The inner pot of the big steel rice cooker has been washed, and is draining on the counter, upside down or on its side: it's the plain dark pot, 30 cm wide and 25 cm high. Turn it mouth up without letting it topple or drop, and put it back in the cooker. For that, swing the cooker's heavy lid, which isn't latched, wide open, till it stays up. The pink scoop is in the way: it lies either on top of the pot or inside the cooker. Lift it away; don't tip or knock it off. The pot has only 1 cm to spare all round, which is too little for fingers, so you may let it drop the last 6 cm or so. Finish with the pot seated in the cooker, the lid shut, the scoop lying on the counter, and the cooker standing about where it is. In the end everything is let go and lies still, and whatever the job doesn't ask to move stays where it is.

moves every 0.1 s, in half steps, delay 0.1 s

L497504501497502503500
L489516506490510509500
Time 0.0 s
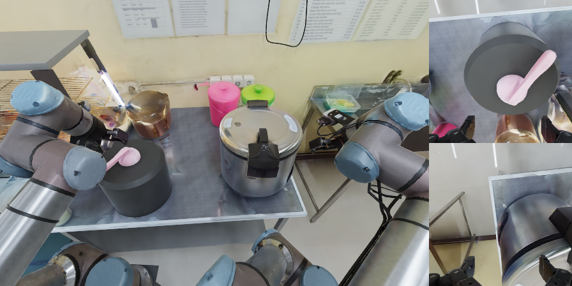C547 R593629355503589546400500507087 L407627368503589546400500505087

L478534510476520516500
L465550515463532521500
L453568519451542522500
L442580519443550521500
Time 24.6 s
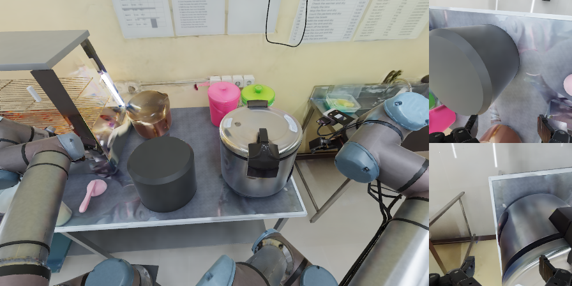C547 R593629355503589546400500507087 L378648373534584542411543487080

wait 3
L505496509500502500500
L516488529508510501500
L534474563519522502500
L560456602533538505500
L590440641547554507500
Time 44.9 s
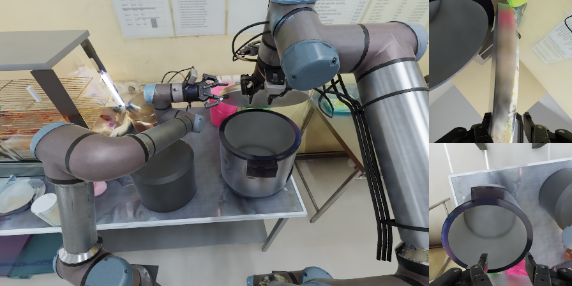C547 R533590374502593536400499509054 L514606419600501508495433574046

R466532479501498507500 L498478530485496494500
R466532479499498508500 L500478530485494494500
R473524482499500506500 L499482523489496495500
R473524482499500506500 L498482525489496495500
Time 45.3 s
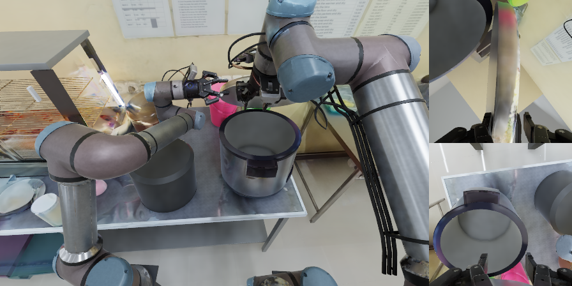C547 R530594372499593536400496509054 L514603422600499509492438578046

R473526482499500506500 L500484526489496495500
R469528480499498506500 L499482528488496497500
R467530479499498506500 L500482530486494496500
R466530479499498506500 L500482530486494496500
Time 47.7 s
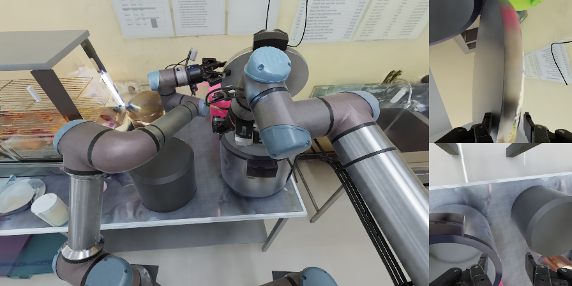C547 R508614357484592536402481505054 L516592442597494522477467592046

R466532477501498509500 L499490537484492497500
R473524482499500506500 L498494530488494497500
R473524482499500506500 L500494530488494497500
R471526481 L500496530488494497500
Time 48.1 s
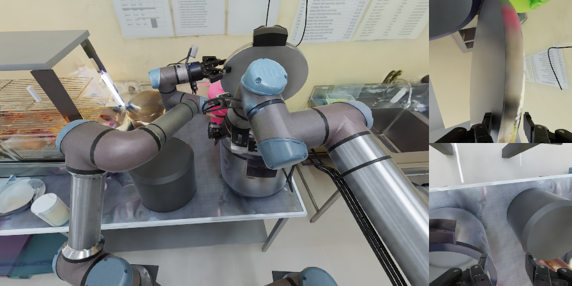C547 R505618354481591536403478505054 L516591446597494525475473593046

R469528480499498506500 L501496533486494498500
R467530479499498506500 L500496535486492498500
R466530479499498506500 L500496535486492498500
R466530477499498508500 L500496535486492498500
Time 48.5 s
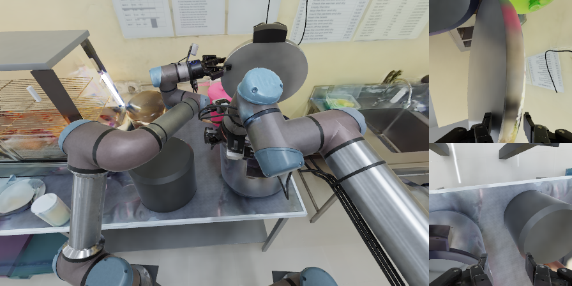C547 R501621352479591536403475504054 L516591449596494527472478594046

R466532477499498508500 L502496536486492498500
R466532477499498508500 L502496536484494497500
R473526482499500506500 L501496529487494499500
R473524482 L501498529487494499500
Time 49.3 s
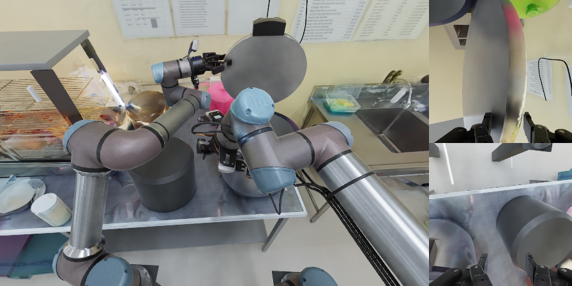C547 R495627348474590535404471504054 L517589456594496533467489594046

R466530477501498507500 L502500536486492498500
R466530477499498506500 L502500536486492498500
R466532477499498508500 L502500536486492498500
R473526482499500506500 L503500529487494499500
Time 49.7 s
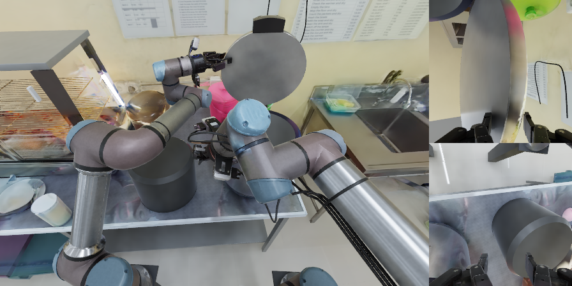C547 R491631345471589535405468502054 L517589460593498536464495593046

R473526482499500506500 L503502529487494499500
R473526482499500506500 L503502529487494499500
R469528480499498506500 L502504531487494501500
R468528478499498506500 L503504534485492500500
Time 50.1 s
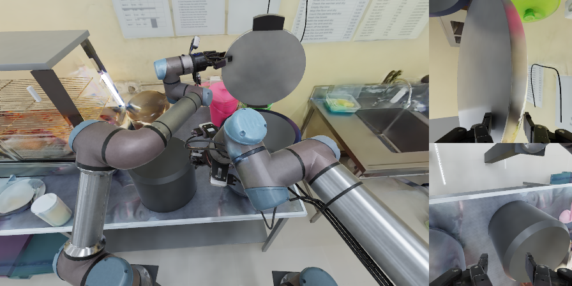C547 R487634343468588535406466502054 L517589464592499538462500592046

R466530477499498506500 L502504536485492500500
R466530477499498506500 L502504536485492500500
R466532477499498506500 L502504536485492500500
R466532477499498508500 L502504536485492500500
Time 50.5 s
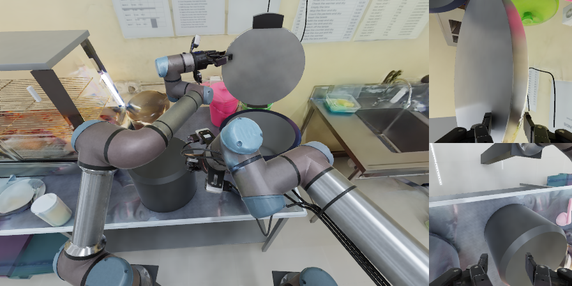C547 R484638340466587535407463501054 L518589468591501541459506591046

R473526482499500506500 L501504529487494499500
R473526482499500506500 L502504527487494499500
R473526482499500506500 L503506528487494499500
R469528480499498506500 L503506529487494501500
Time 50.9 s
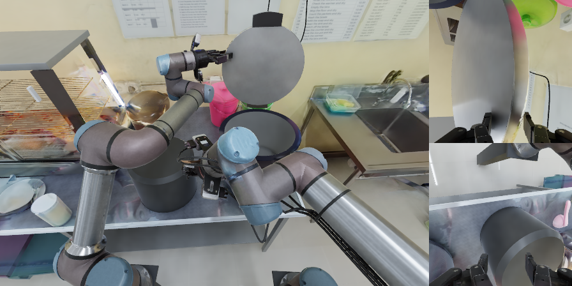C547 R480641338464586535408461501054 L518590472590503544456511589046

R468530478499498506500 L504508532485494500500
R466532477499498506500 L503508534484494502500
R466532477499498506500 L503508534485494500500
R466532477499498508500 L502508536485494500500
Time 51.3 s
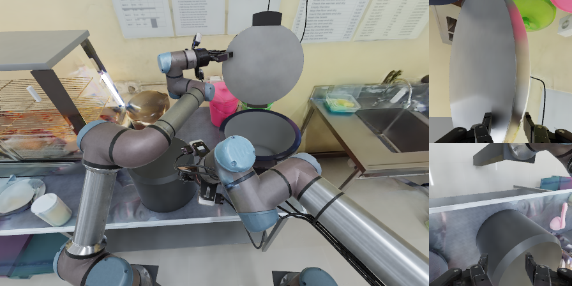C547 R477644335461585535409458500054 L519590475589506546454516587046

R466532477499498508500 L502508536485494500500
R473526482499498506500 L502506527488494502500
R480518487 L489506519491496501514
R489512491 L478504515495498502514
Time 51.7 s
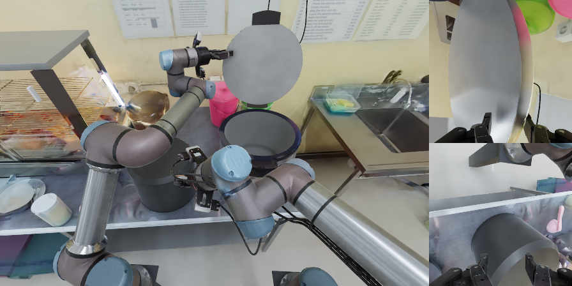C547 R473647333459584534410456500054 L519591479588508547452520585046

R493508495 L470504509497498501514
R497504497 L464504508497500501514
R496504498 L465502506
L465502505
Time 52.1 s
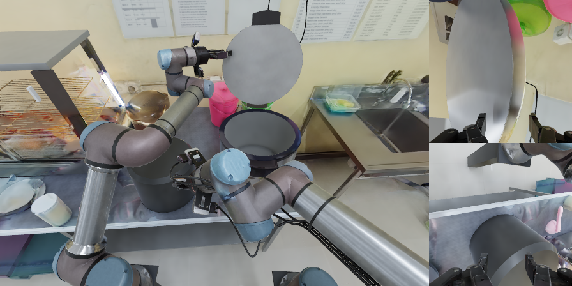C547 R472649332458584534411455499054 L516592480587510548451522585060

L470500504
L472500503
L473498502
L475498502
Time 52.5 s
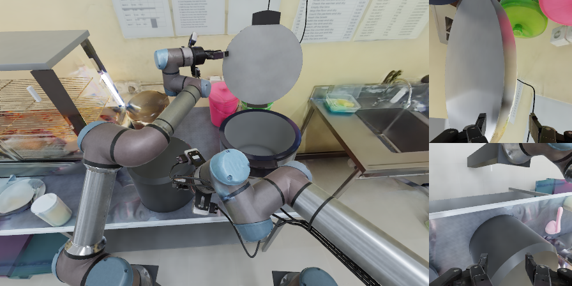C547 R472649332458584534411455499054 L513592481587510547452523585060

L476496500
L478496501
L478496499
L480496500
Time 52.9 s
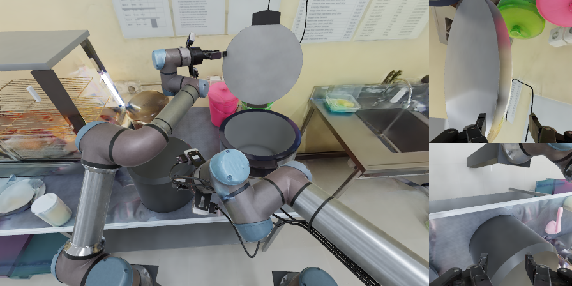C547 R472649332458584534411455499054 L511593481587510547452523585060

L483496499
L483496499
L485496500
L485496500
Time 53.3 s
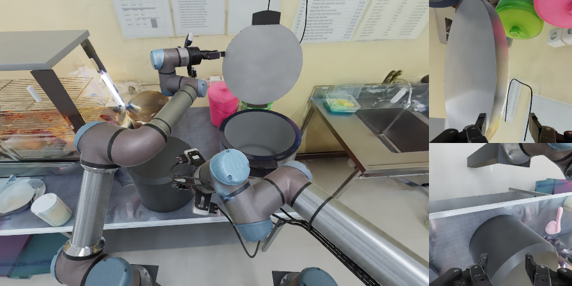C547 R472649332458584534411455499054 L509593481587510547452523585060

L487496499
L487496499
L487494499
L487494499
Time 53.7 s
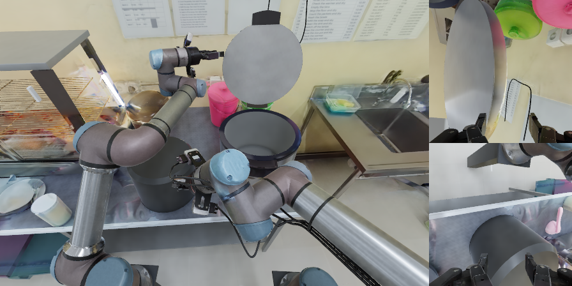C547 R472649332458584534411455500054 L508593482587510547452523585060

L487494499
L487496499
L487496499
L487496499
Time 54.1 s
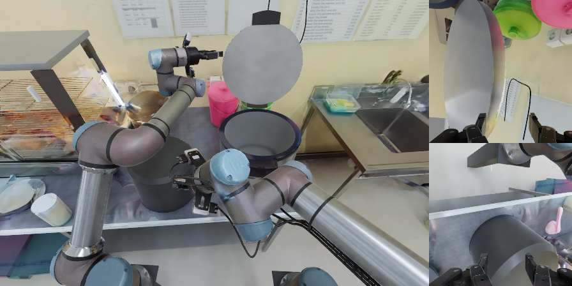C547 R472649332458584534411455499054 L507593482587510547452523585060

L487496499
L489496500
L492494499
L494494499
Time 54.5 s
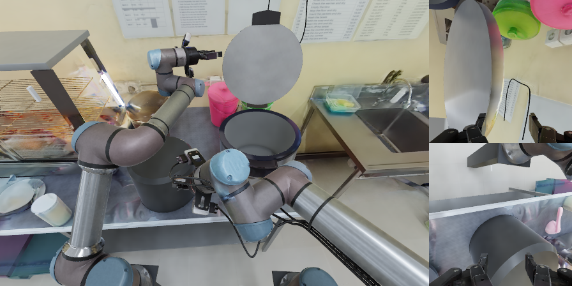C547 R472649332458584534411455499054 L506593482587510547452523585060

L494494498
L496494498
L496494498
L496496498
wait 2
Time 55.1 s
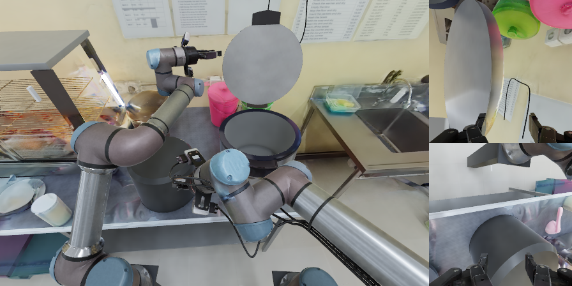C547 R472649332458584534411455499054 L505592482587510547452522585060

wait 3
L497506503
L485518509494496504500
L466538518485492509500
L443562526474486515500
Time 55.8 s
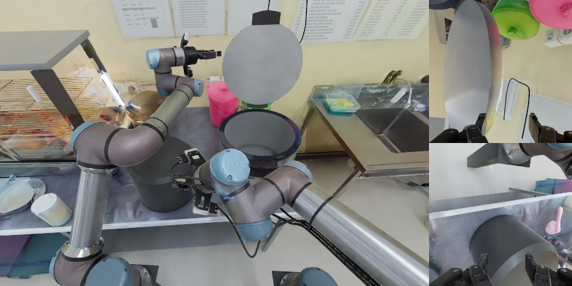C547 R472649332458584534411455499054 L505592482587510547451523584060

L417586530462482523500
L390616527451478529500
L365642516442474534500
L342666497433472539500
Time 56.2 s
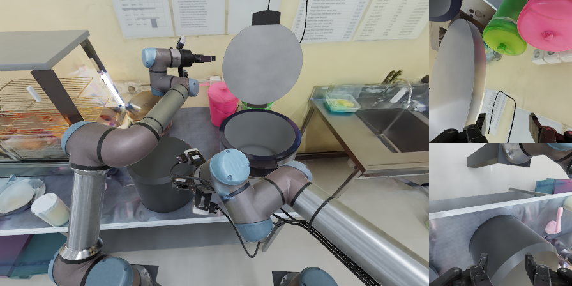C547 R472649332458584534411455499054 L496602485582525551443530577060

L322684473427472543500
L359646470442478534500
L347654445439480535500
L339660418437482536500
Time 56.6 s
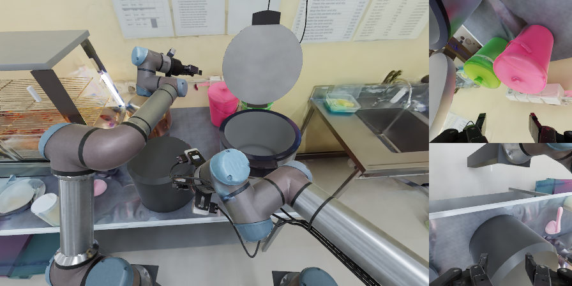C547 R472649332458584534411455499054 L477622484571551549430539560060

L322672388429482539500
L357636403443486530500
L352636379441488531500
L355630361441490531500
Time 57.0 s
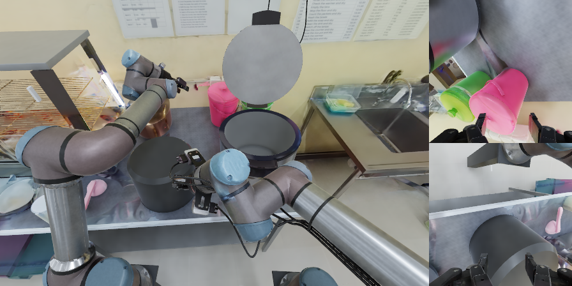C547 R472649332458584534411455499054 L460639475560570539421541546060

L350628342439490530500
L355620331437492530500
L369602335443494526500
L392582356452496521500
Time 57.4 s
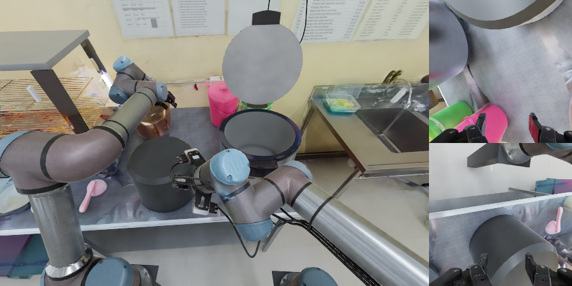C547 R472649332458584534411455499054 L441656456547586519414540530060

L421558390465498515500
L448536428476498509500
L471520457487498505500
L485510478492498503500
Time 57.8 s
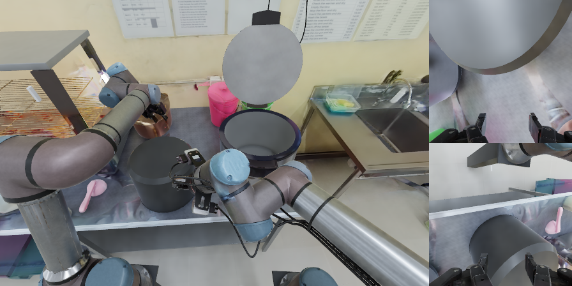C547 R472649332458584534411455499054 L430664443541591506411539523060

L493504491
L497502497
hold
hold
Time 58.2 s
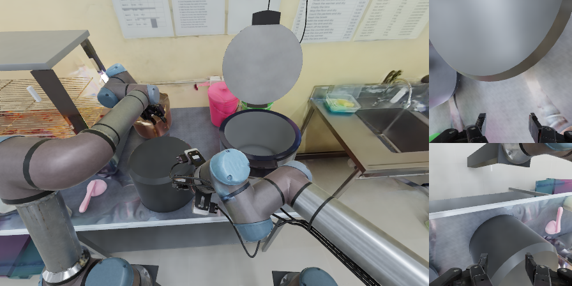C547 R472649332458584534411455499054 L429665440540592503410538521060

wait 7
L502518501495500502500
L503564503477494508500
L504626500453486519500
L508690492427480532500
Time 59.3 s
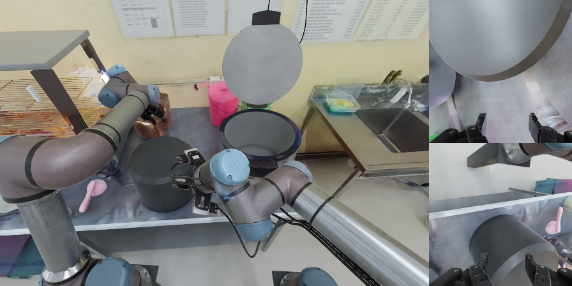C547 R472649332458584534411455499054 L428666440539592502410538520060

L506738476409474546500
L504762460397474556500
L501706461419480546500
L497694451422484549500
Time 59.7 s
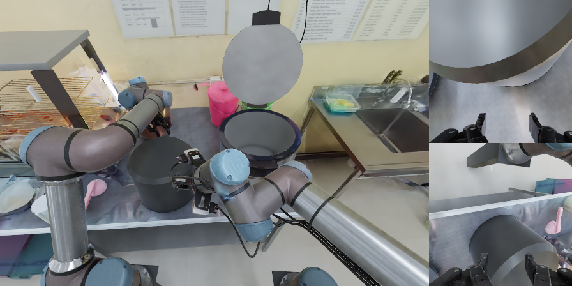C547 R472649332458584534411455499054 L429689439528593477404529501060

L496666448432488547500
L495634452443492541500
L496594463461494529500
L497556477477498518500
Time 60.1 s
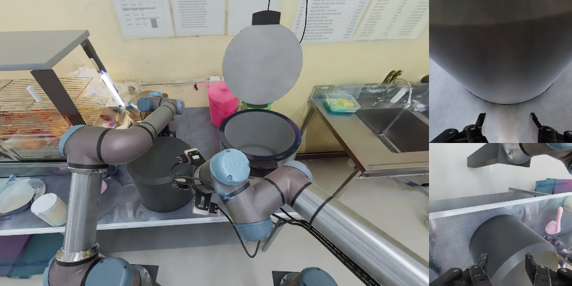C547 R472649332458584534411455499054 L429713433511584447401505488060

L499530487487498510500
L501514494493500506500
L500506496
L501504498
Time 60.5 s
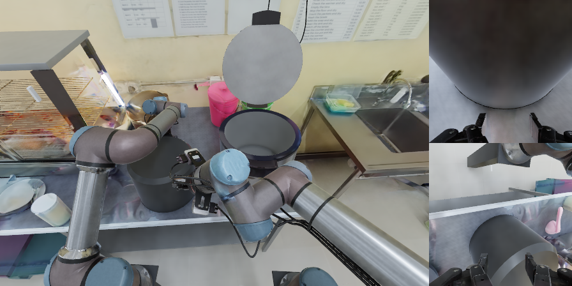C547 R472649332458584534411455499054 L428718431506580441401498487060

hold
hold
hold
hold
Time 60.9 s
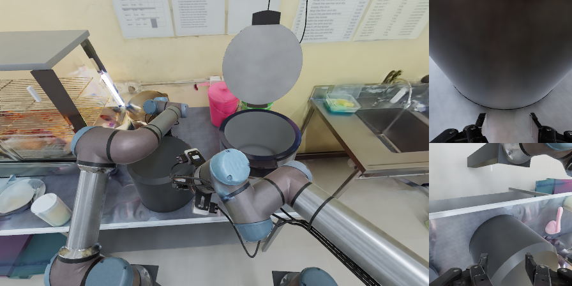C547 R472649332458584534411455499054 L429719431505580440401497488060

hold
R487510510
R448538530500498500500
R397582552500494500500
R347632567499488502500
R317672567499486502500
R350646549499488502500
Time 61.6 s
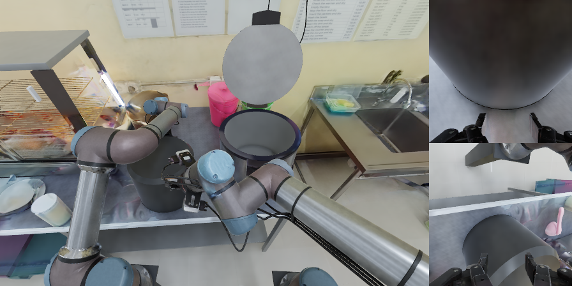C547 R462657337457584533411455498054 L429719431505580440401498488060

R359652533501488503500
R390626518502492501500
R422590510502494501500
R450558505
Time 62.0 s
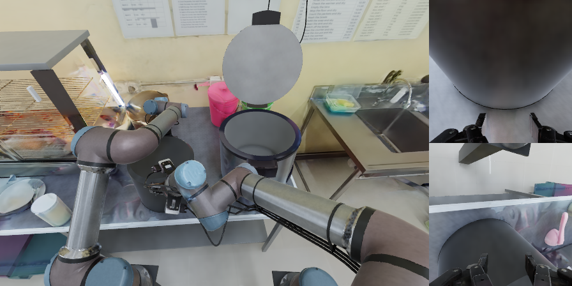C547 R444676342455584530411455493054 L429719431506580440401498488060

R472530503
R486514503
R493504501
hold
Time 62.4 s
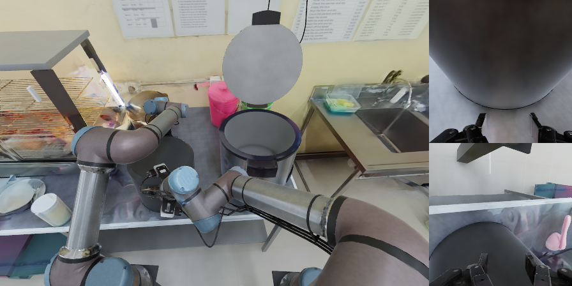C547 R440681343455584530411455492054 L429719431506580440401498488060

hold
hold
hold
hold
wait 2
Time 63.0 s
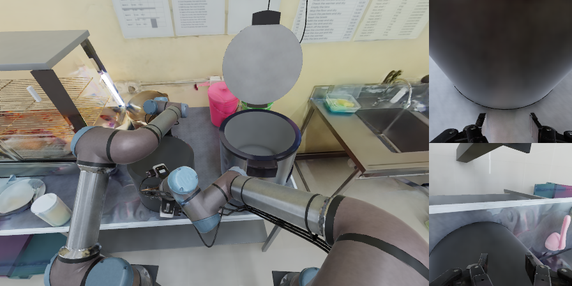C547 R439681343454584530411454492054 L429719431506580440401498488060

hold
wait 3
R499512506500502504505 L501500492498500499500
R497522512501502507505 L503500484494500499500
R497532518502504510505 L504500476492500499500
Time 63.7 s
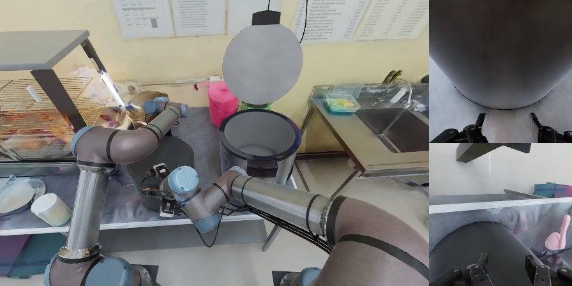C547 R440681343454583531411454492054 L429719431506580440401498488060

R496540520503504512505 L506498470490500498500
R495544522504506515500 L507498468488500497500
R494544524504506515500 L507498468488502497500
R495542522504506515500 L509498469487502499500
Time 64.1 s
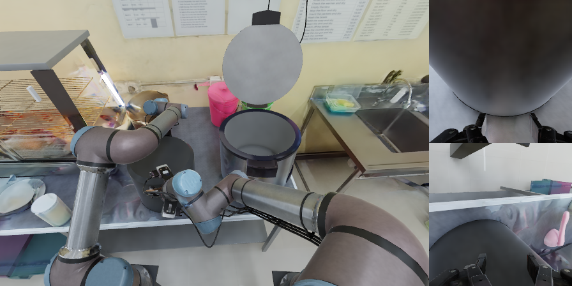C547 R439685345451581532414450493059 L429719428506578437401498487060

R497524518502504510500 L507500475492502499500
R499506513501502507500 L507500479494500499500
R499490508 L505502483
R500480504 L504500485
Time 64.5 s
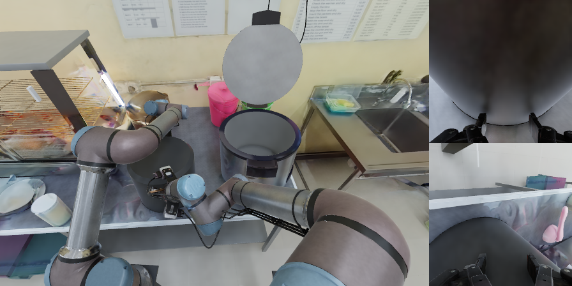C547 R439688348447578534416446494059 L430719424506575434401498488060

R501480503 L503498488
R499476502 L504500491
R499476502 L504500491
R499476502 L503500493
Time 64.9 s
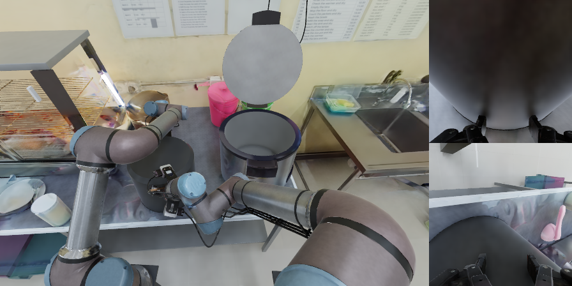C547 R439686348447578534416445494059 L430719423506574434401498488060

R498478504 L504500491
R498478504 L504500491
R498480504 L503500493
R499480502 L503500493
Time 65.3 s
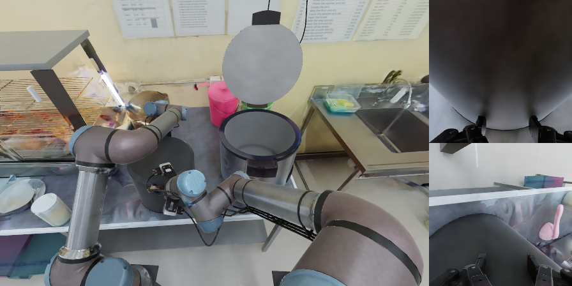C547 R439684348447578534416445494059 L430719422506575434401498488060

R499482502 L503500493
R499482502 L503500493
R499484502 L503500493
R498484504 L505500493
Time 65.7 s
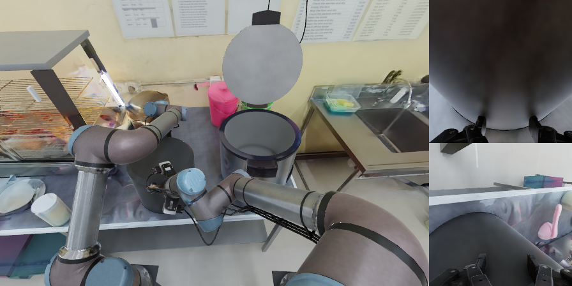C547 R439682348447578534416446494059 L430719421507575434401498488060

R500486504 L504500495
R500486504 L504500495
R500488504 L504500495
R500488504 L504500495
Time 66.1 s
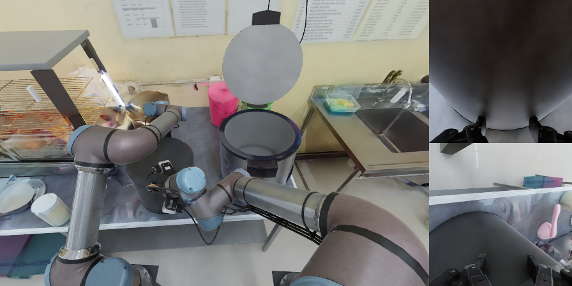C547 R439681348447578534416446494059 L430718421506575434401498488061

R498488504 L505500493
R498488504 L503500493
R498488504 L503500493
R498488504 L503500493
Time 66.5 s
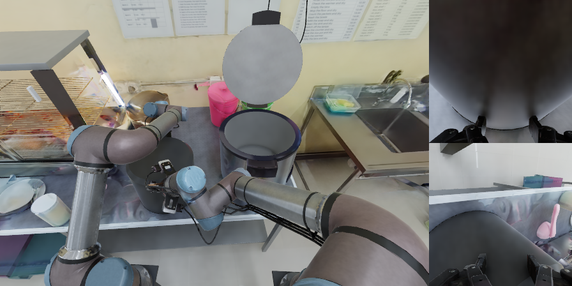C547 R439680348447578534416446494059 L430718421506575434401498488061

R498488504 L503500493
R500488504 L503500493
R500488504 L505500493
R500488504 L504500495
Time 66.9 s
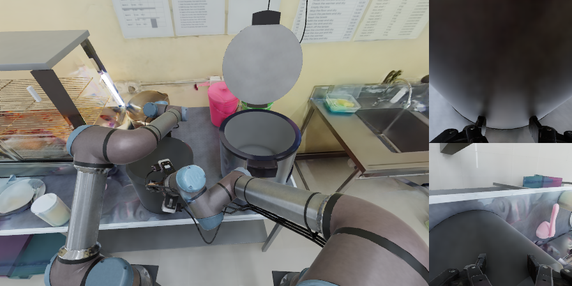C547 R439679348447578534416446494059 L430718420506575434401498488061

R500490504 L504500495
R498492504 L504500495
R498494504 L504500495
R498494504 L503500497
